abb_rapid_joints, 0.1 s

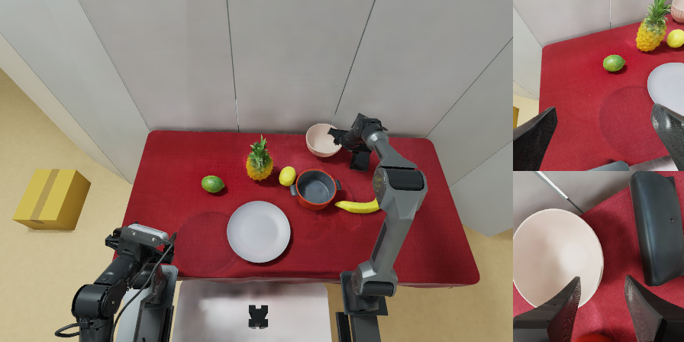R joints 0 120 -90 0 41 25, 498 -314 104, 38 2 -93, -41 -89 -19, 47. L joints 3 0 -27 -9 67 15, 100 271 256, 80 -12 -58, -22 -97 -10, 100. Camera -118 -4 962, 50 2 -87, 3 -100 0
T_ROB_R: MoveAbsJ [0.3,120.4,-90.4,-0.3,41.2,25.1], vmax, fine, tool0;
T_ROB_R: g_MoveTo 46.5;
T_ROB_L: MoveAbsJ [3.0,0.2,-27.1,-9.3,67.5,14.7], vmax, fine, tool0;
T_ROB_L: g_MoveTo 99.8;

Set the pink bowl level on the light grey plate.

T_ROB_R: MoveAbsJ [0.2,124.8,-92.9,-0.2,39.3,25.0], vmax, fine, tool0;
T_ROB_R: g_MoveTo 46.2;
